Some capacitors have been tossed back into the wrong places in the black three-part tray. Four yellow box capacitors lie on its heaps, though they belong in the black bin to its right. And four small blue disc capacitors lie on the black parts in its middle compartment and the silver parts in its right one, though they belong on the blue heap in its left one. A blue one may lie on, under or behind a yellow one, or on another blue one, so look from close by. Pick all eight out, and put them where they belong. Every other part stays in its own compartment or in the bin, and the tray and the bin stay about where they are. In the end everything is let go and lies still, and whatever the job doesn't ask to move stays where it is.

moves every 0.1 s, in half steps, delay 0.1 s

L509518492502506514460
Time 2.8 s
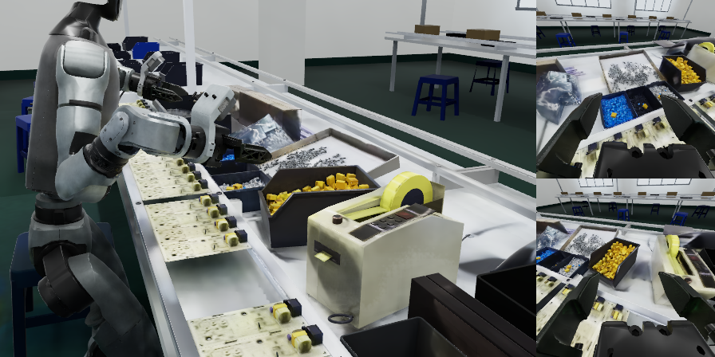C519 R494562455570529565568503426082e427569439 L445562584596527495496498400082e390574551

L521538482504510529460
L529552477504514540460
L530554474505516542479e484472535
L530556474505516542492e491470541
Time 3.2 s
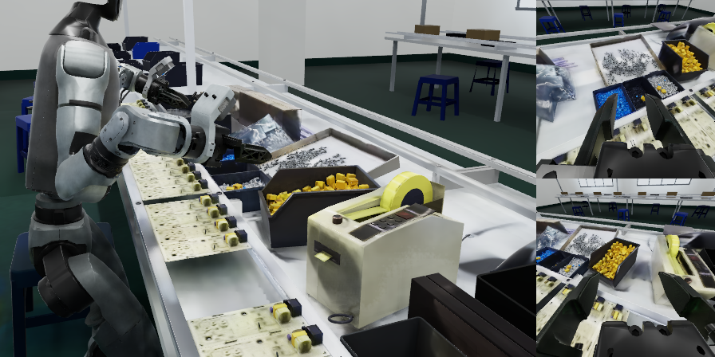C519 R494562455570529565568503426082e427569439 L449568582590543490490499401034e389572554

L531558470502516540500
L531560471502514540500
L530560474503514542500
L529560477504514544500
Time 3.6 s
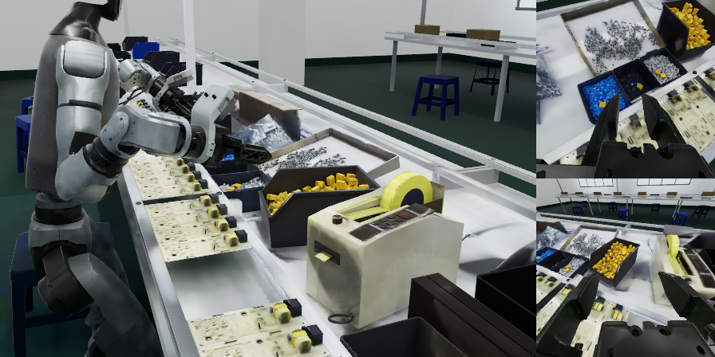C519 R494562455570529565568503426082e427569439 L455577576575564482479498402030e390567561

L527562477504514544500
L525564476506512545500
L523564477506512545500
L522562480506512545500
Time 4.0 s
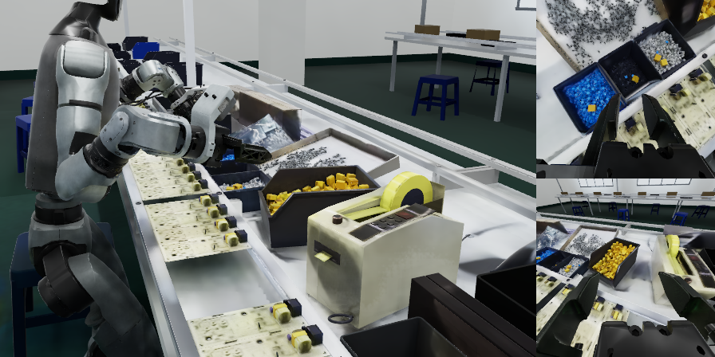C519 R494562455570529565568503426082e427569439 L461587571554581478470494405030e400563567

L521562482506512545500
L511544491504506531500
L509538496505506528500
L514532492504506524500
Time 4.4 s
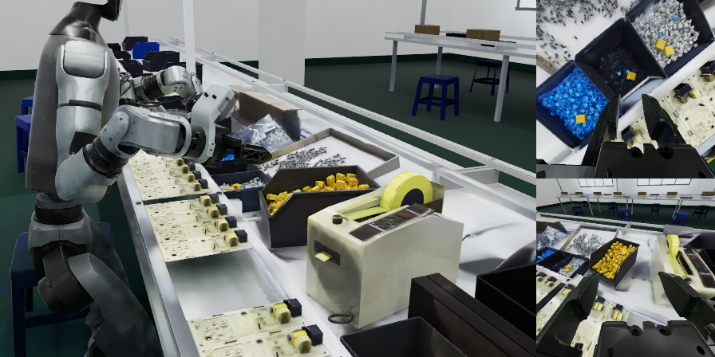C519 R494562455570529565568503426082e427569439 L465596567532592476464489407030e412559569

L521528493505508522500
L511524495504506516500
L511518500504504514500
L514510498504502509500
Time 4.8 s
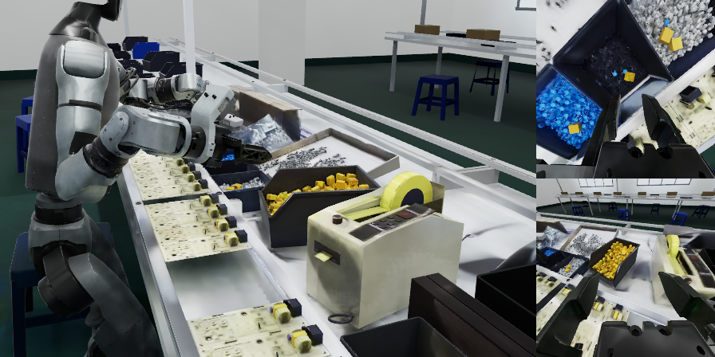C519 R494562455570529565568503426082e427569439 L467602565519596477461486409030e419558568

L517506499503502507500
L513506501503502507500
L515504500502504506500
L515504500502504506500
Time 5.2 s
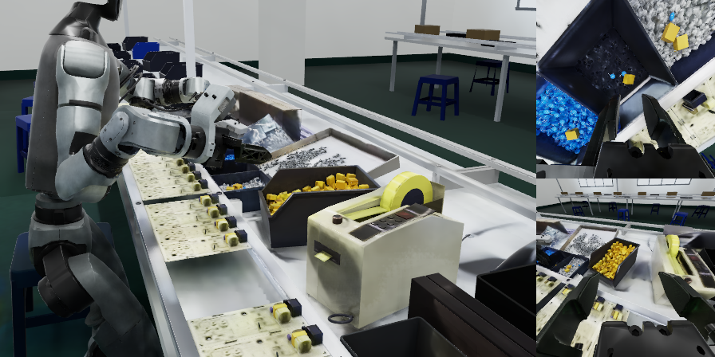C519 R494562455570529565568503426082e427569439 L468605564511597478461484410030e423557567

L515504500502502506500
L514498503
L512494503
L512490503
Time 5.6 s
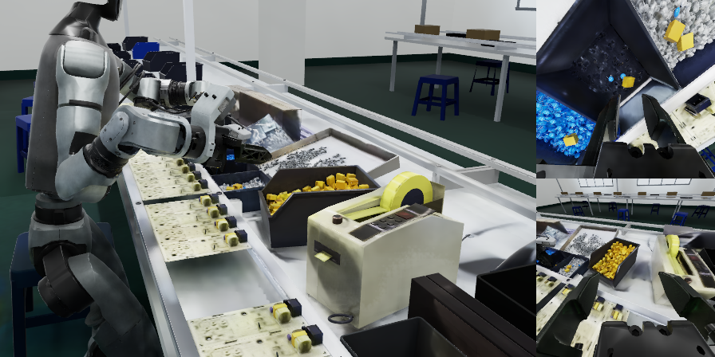C519 R494562455570529565568503426082e427569439 L469607563506597478460482410030e426557566

L514490503502500495500
L514488503502502495500
L514488503502500495500
L512492502
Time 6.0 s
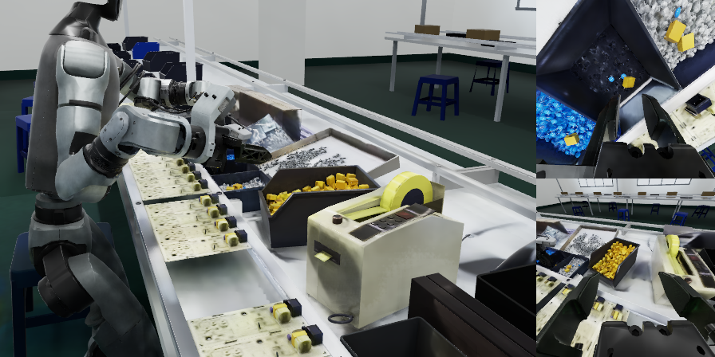C519 R494562455570529565568503426082e427569439 L469607564506597478460483410030e426557565

L505496502
L504496500
L503496501
hold
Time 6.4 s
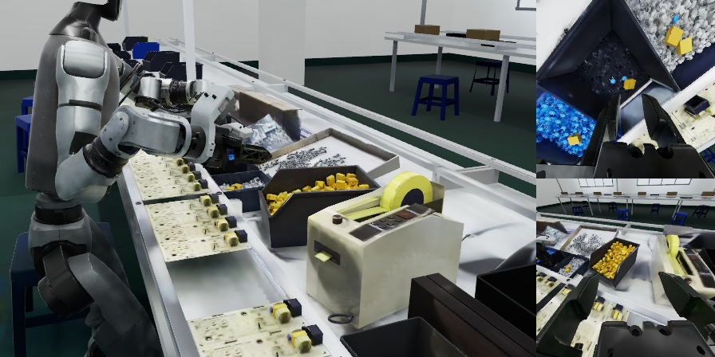C519 R494562455570529565568503426082e427569439 L470606564507597479460483410030e427556565

hold
hold
L502518499499502498495
L502536495499504498495
L500540496
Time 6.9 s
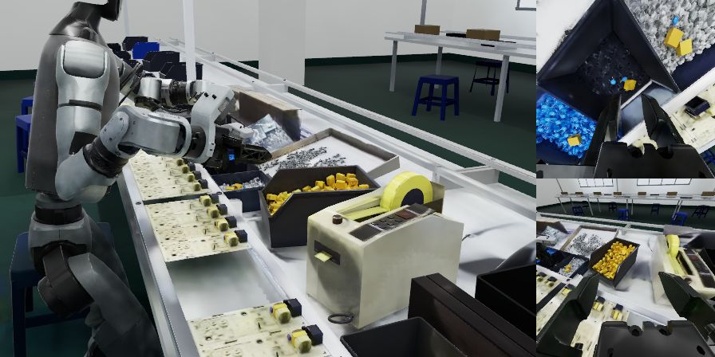C519 R494562455570529565568503426082e427569439 L471607563508597478459484410027e427557565

L501534497
L500524500
L498520501
L496512500
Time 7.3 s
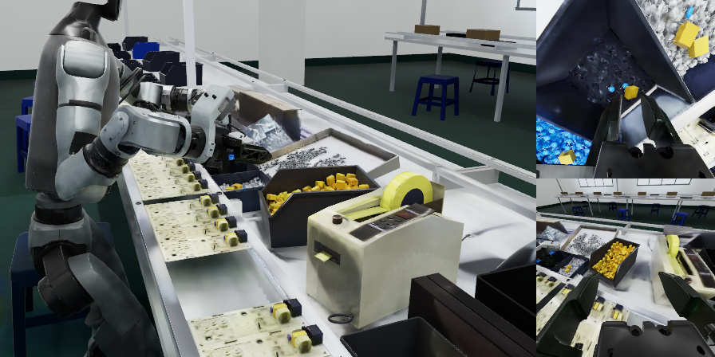C519 R494562455570529565568503426082e427569439 L471612563509597478458484411025e427559563

L497508499
L497504497500502500475
L497504497500502500475
L497506497501502502483
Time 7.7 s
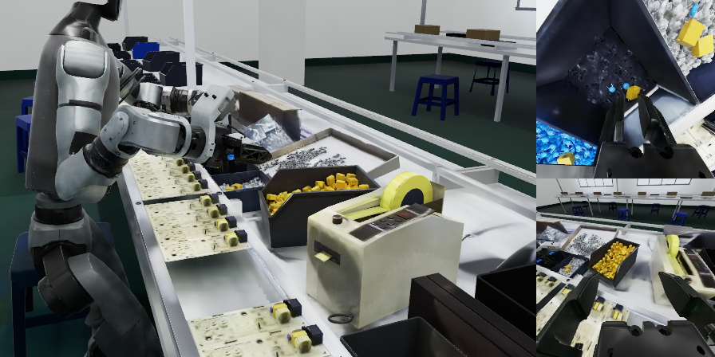C519 R494562455570529565568503426082e427569439 L471613563509597478458484411016e427560563

L495506498499500503485
L495506498499500503485
L497506497501502502485
L495496498
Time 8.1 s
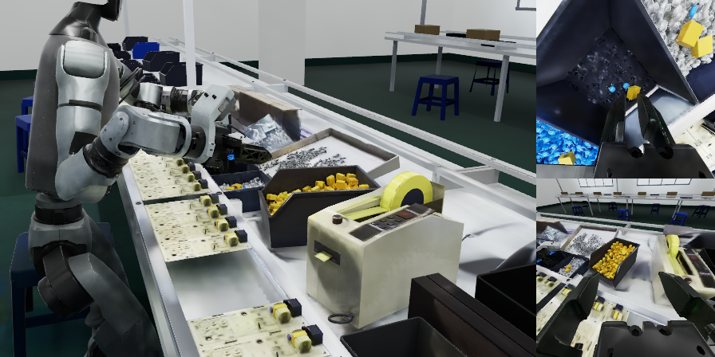C519 R494562455570529565568503426082e427569439 L471613563509597478458484411015e427559563

L495484498
L494468502
L494456507498500501488
L496448506498500501488
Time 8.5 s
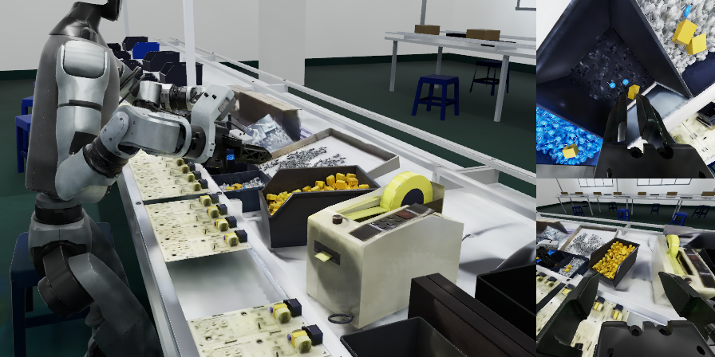C519 R494562455570529565568503426082e427569439 L471609564508597479458484411012e426558564

L495444504498500501488
L496462500
L496484495
L498498494
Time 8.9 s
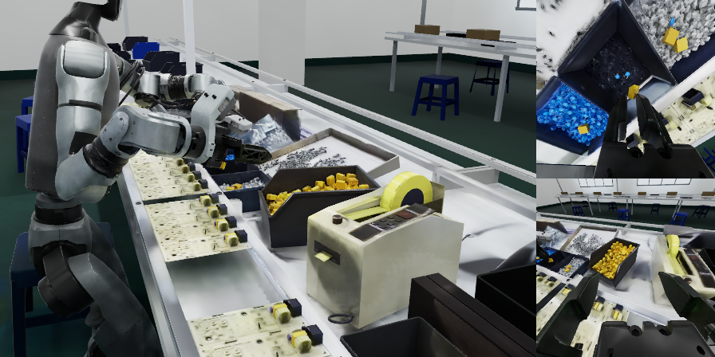C519 R494562455570529565568503426082e427569439 L470602566509598480458485410012e426554567

hold
hold
L515492478493510490490
L530484459490520481490
L547478443485526470490
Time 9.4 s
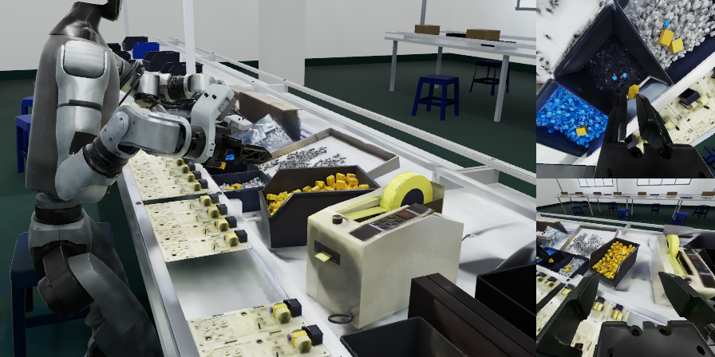C519 R494562455570529565568503426082e427569439 L471601563510597477455484412012e426554567

L553474436484528468490
L555472435481528467490
L555472435482528468490
L552474434481524471490
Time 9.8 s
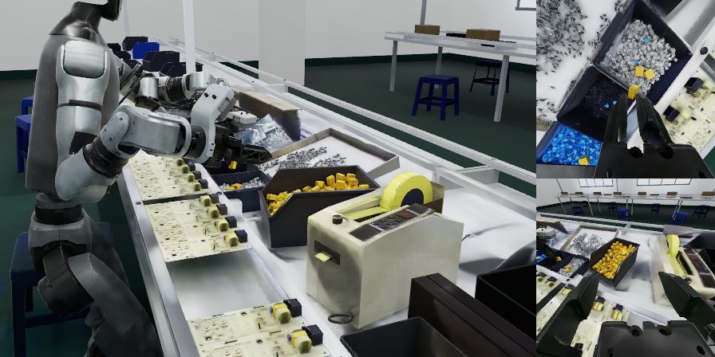C519 R494562455570529565568503426082e427569439 L479597552522591465439485422012e427557565

L552474434482520473490
L552472434483516477490
L551470437486514478490
L549472436487508479490
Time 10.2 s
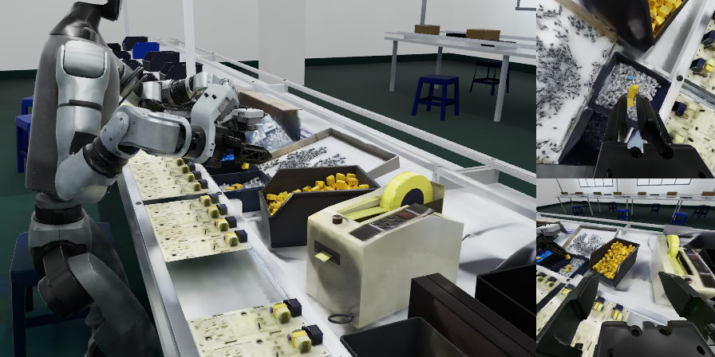C519 R494562455570529565568503426082e427569439 L488593540530583453428488432012e430559561

L547474437488506481490
L546472435489500485490
L546472435492498486490
L543474434496492491490
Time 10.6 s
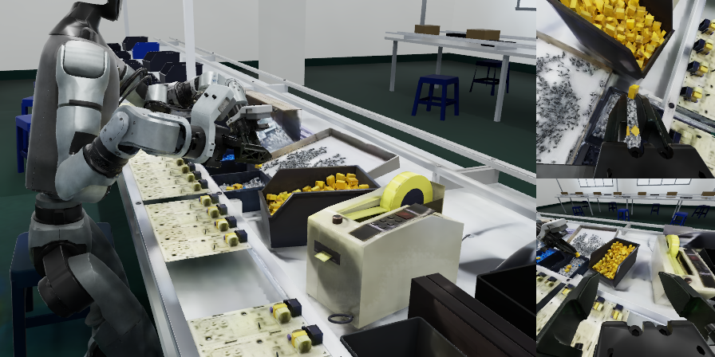C519 R494562455570529565568503426082e427569439 L496589528537576446424491436012e435560554

L542476436499488492490
L541490439501484493490
L538504440502482495490
L537522443505480496490
